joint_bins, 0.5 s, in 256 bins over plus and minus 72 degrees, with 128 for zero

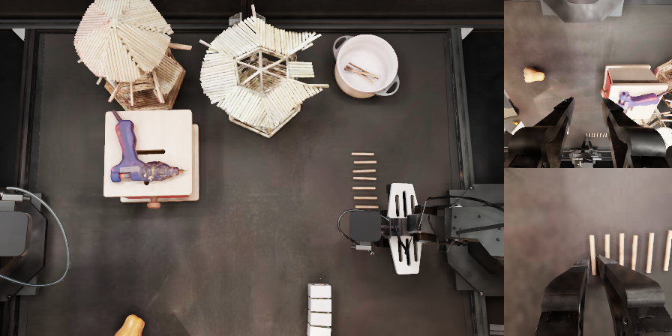R joints -5 -15 66 3 21 -8, 17 -236 17, -1 31 -95, 100 0 -1, 7. L joints 0 -48 36 4 89 0, 12 316 246, 1 -26 -97, 100 2 1, 32. Camera -2 -3 871, 16 -1 -99, -1 -100 1

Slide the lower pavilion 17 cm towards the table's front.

127 118 119 114 136 156 174 128 128 128 128 128 128 140
